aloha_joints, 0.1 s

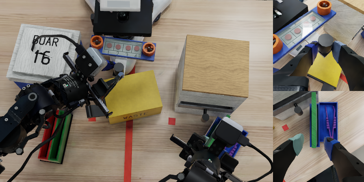R joints -30 -3 -7 130 -12 -37 -56, 196 -187 159, 50 -31 -81, -53 -85 0, 33. L joints -28 -41 44 97 -44 -12 22, 345 30 212, 55 -71 -44, -79 -62 0, 23. Camera 58 -25 903, 33 1 -94, 4 -100 0
[-0.483, -0.720, 0.773, 1.692, -0.763, -0.213, 0.380, 0.23, -0.516, -0.047, -0.124, 2.269, -0.207, -0.639, -0.985, 0.33]

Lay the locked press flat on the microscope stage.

[-0.563, -0.663, 0.770, 1.601, -0.774, -0.245, 0.387, 0.00, -0.521, -0.049, -0.124, 2.261, -0.199, -0.644, -0.972, 0.34]
